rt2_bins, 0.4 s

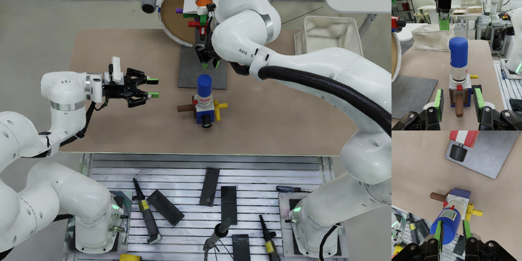R 404 -6 280, 3 22 -98, 35 -91 -20, 30. L 341 174 228, 14 -96 -23, -99 -14 0, 47. Camera -245 18 1165, 42 2 -91, 2 -100 -1

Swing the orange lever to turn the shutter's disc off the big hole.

0 158 110 132 178 127 100 168 128 128 128 128 128 128 119
